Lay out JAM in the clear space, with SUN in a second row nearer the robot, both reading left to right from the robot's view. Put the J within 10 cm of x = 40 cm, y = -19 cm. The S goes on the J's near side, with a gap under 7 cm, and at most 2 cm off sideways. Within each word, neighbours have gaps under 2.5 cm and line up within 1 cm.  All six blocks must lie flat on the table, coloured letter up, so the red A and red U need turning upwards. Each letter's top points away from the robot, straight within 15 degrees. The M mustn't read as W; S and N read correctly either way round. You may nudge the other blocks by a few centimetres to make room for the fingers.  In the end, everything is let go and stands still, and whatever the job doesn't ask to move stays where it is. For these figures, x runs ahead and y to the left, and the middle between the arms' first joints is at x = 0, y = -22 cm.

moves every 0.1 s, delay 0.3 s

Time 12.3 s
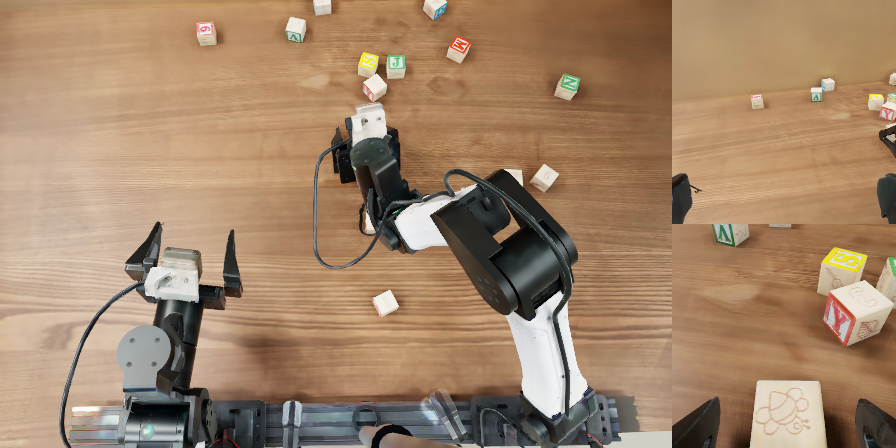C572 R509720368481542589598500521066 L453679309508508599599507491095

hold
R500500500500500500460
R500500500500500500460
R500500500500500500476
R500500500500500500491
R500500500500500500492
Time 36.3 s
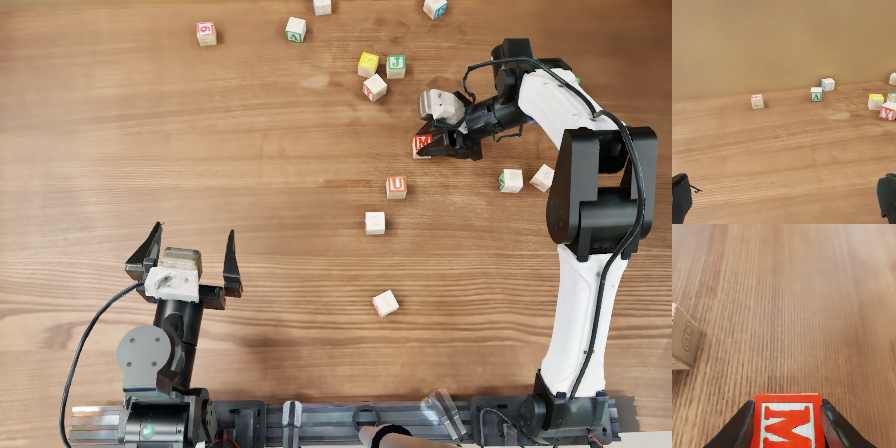C572 R535720359424565496498503600030 L453679309508508599599507491095

R499497502
R499497502
R499497502
R499497501
R499497501
R499497501
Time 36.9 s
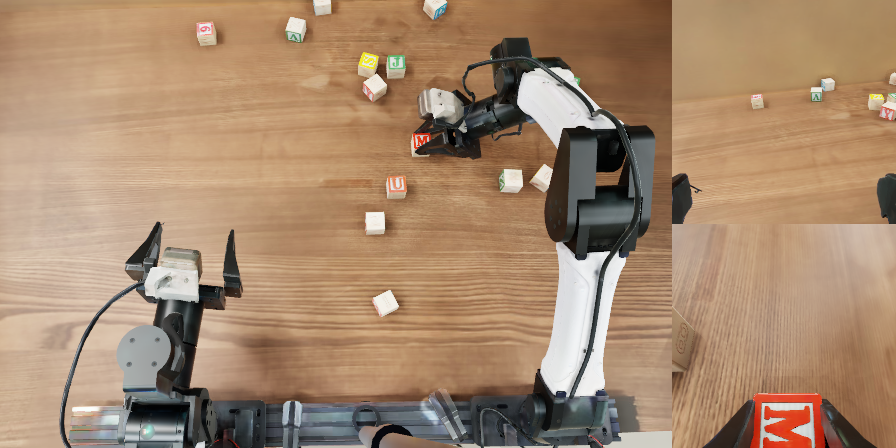C572 R535720360423564496496502600030 L453679309508508599599507491095

R499497501
R499497501
R500497501
R499497501
R499497501
R499497501
R500497501
R500497501
R500497501
R499497501
R499497501
R499497501
R499497501
R499497501
R499498501
R500498501
R500498501
R500498501501500500533
R499498501501500500533
R499498501501500500519
R500498501
R500498501
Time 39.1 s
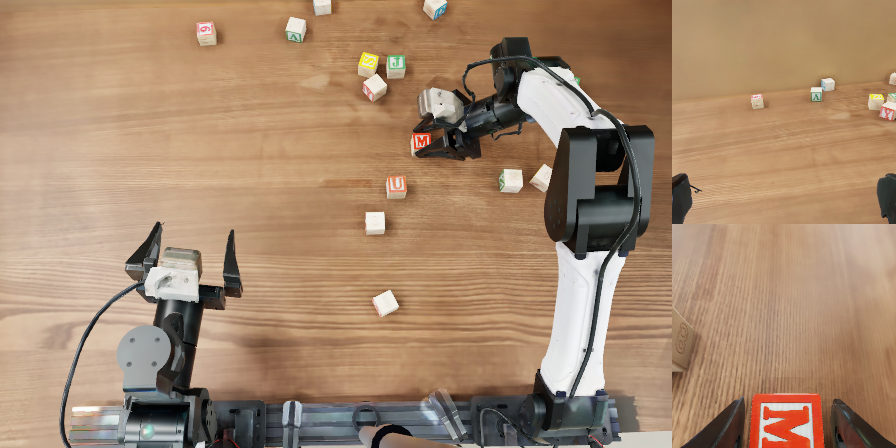C572 R535720360423564495496502600051 L453679309508508599599507491095

R500498501
R498490506
R497482511
R498472511501507498500
R498467507501514495500
R497465504499520493500
R495456503498523492500
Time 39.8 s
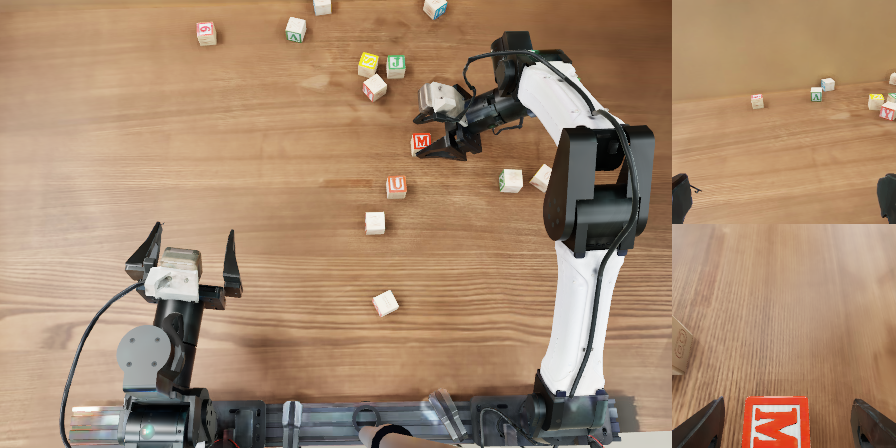C572 R535717362423564496497503600061 L453679309508508599599507491095

R492460508498526492500
R491470510495527491500
R491482511493528491500
R492488513493529491500
R493489514494530491493
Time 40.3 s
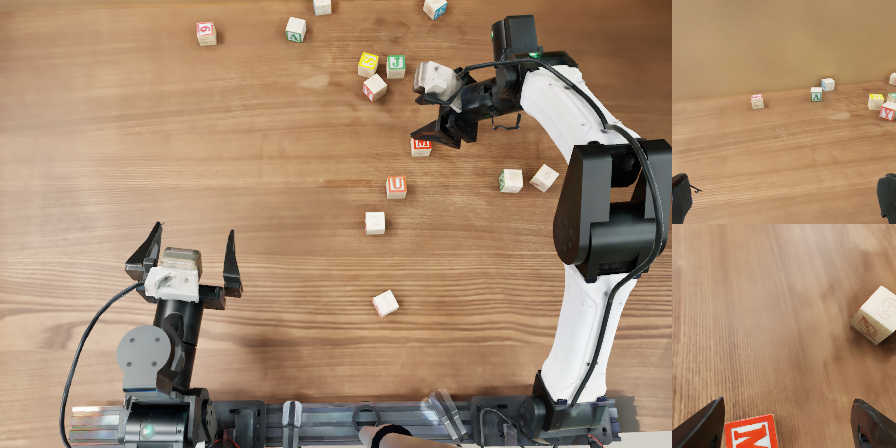C572 R533708366430570514518499598061 L453679309508508599599507491095

R494486515495530492493
R494485518496530492493
R493482523497530493500
R493481528499529493494
R494489525498527494500
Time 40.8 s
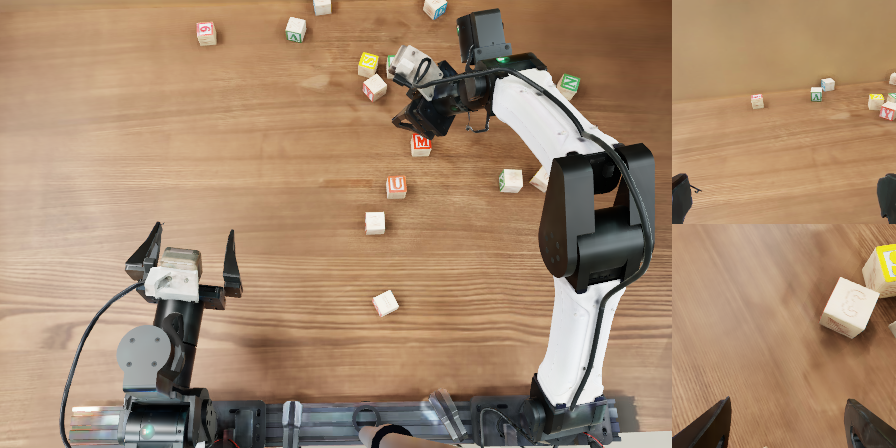C572 R527710371446580525547504588054 L453679309508508599599507491095

R497502518496524495500
R499507514496519496500
R500503512497515497500
R499499512499512498500
R498497512500510498500
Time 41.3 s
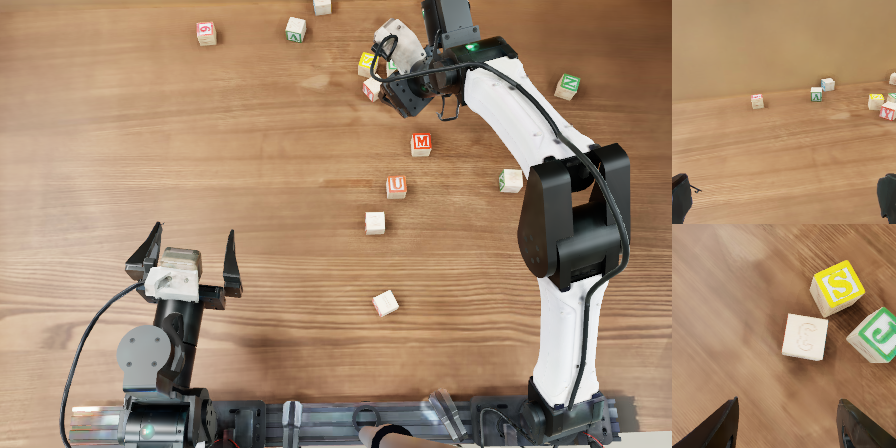C572 R523706379461585536570502572048 L453679309508508599599507491095

R496498510500509498500
R496499510500508498500
R497498507501506499500
R498496505502505499500
R499495504502504499500
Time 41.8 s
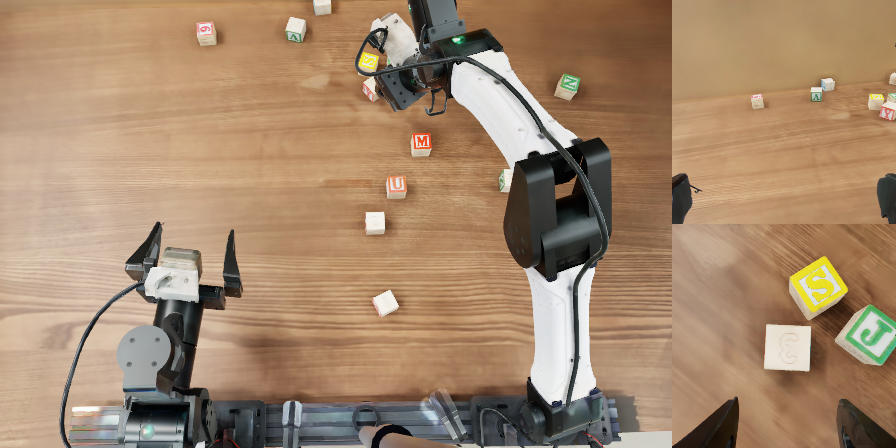C572 R522709382467587537577502564048 L453679309508508599599507491095

R499494503502503499500
R498494503502503500500
R498494503502503500500
R498494503502503500500
R498494503502502500500
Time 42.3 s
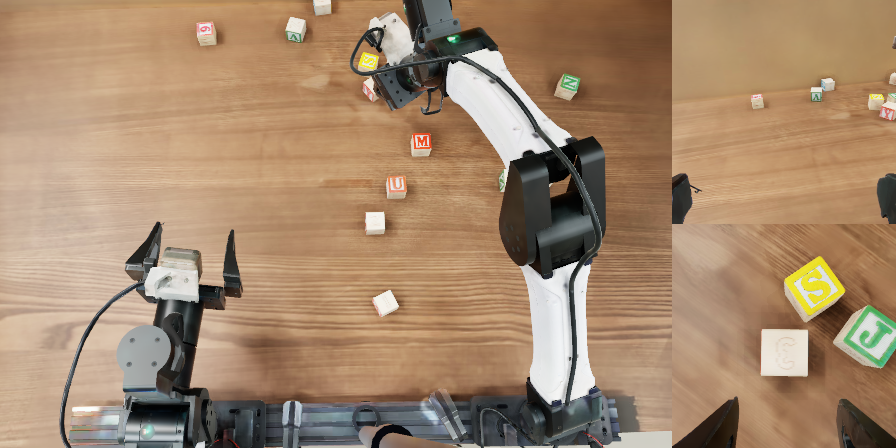C572 R522709383469587537579502562048 L453679309508508599599507491095

R498494503502502499500
R498494503502502499500
R498494503502502500500
R498495503
R498495503
R498495503
R499495503
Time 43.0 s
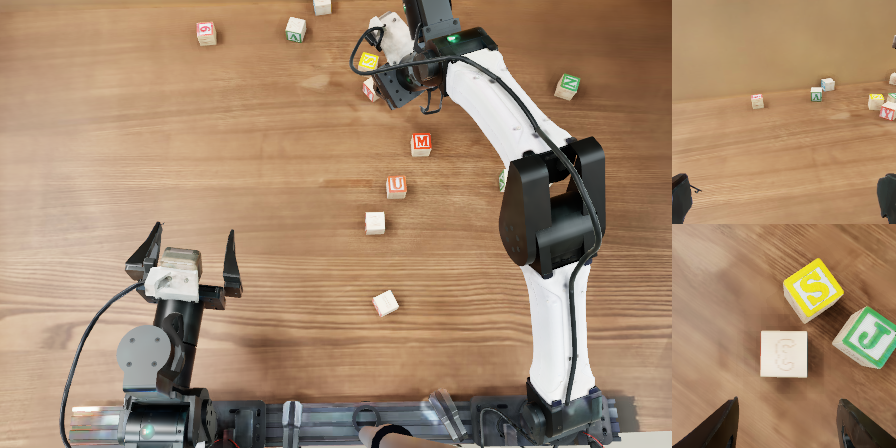C572 R522709383469587538579502561048 L453679309508508599599507491095

R498495503
R498495502
R498494502
R498495502
R498495502
R498495502
R498495502
R498494502
R499495502
R499495502
R499495502
R497499503
R496503504
R495506504
R497507503
R497508504
R497507505
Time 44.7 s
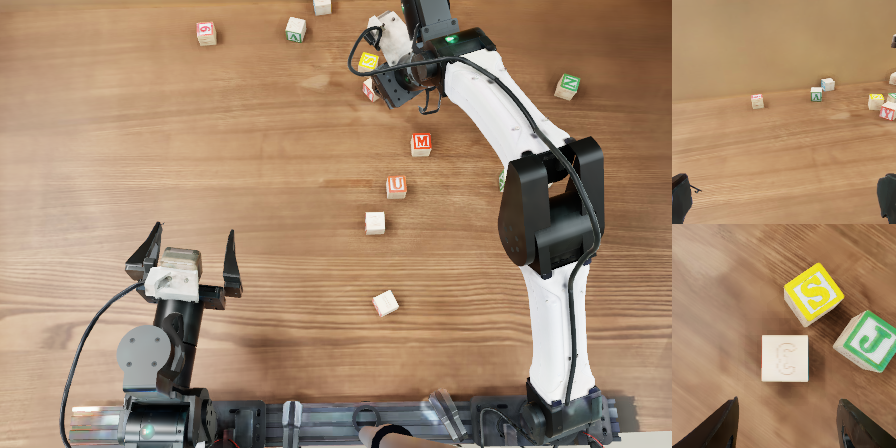C572 R521709384469587538579501561048 L453679309508508599599507491095

R496507507
R496504507
R496500506
R497498505
R498496505
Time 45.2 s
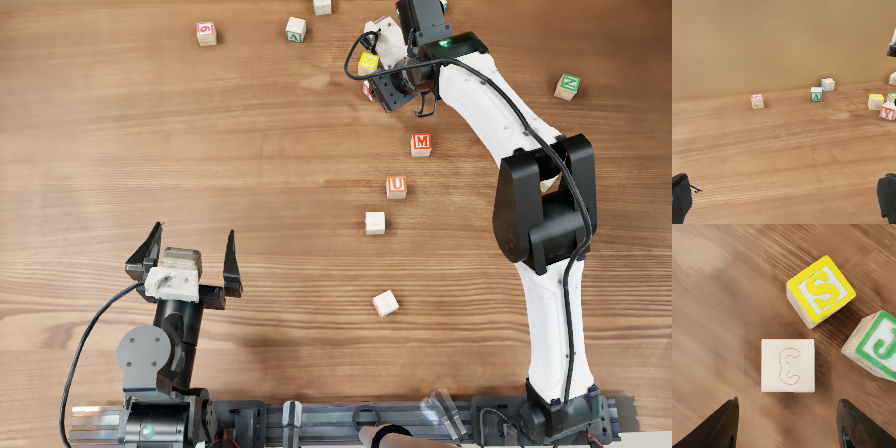C572 R520714384470588537580502561048 L453679309508508599599507491095

R498496505
R499497505
R499497504
R499498504
R499498504
R499498504
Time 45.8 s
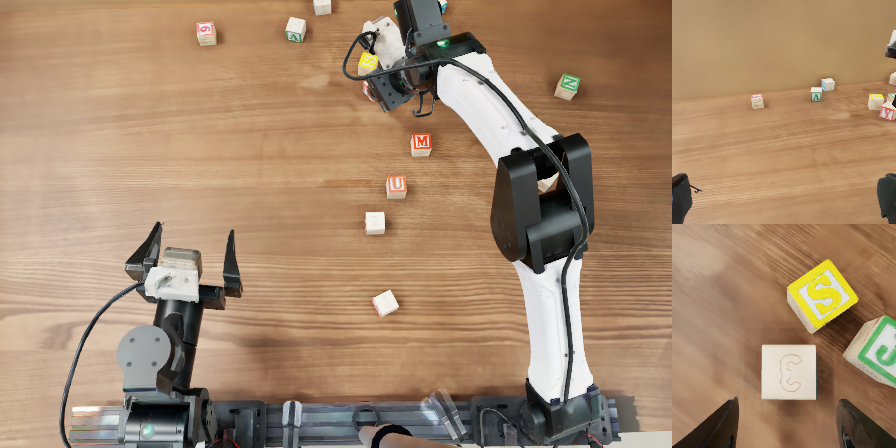C572 R520714384469587538580502561048 L453679309508508599599507491095

R499498504
R499498504
R499498503
R499499502
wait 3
R498505502
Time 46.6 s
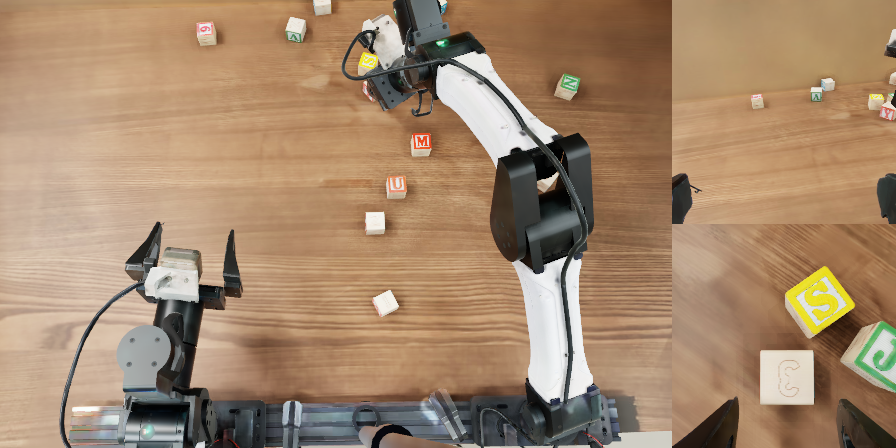C572 R520714385469587539580501560048 L453679309508508599599507491095

R497511503
R497515503
R497516503
R498512504
R498508504
R497505504
R497505505
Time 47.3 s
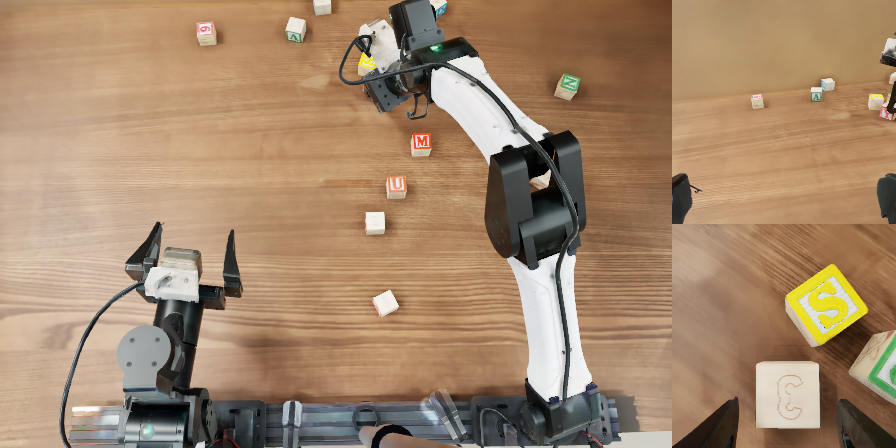C572 R518718387470587539580501560048 L453679309508508599599507491095

R497506504
R498506503
R499504501
hold
hold
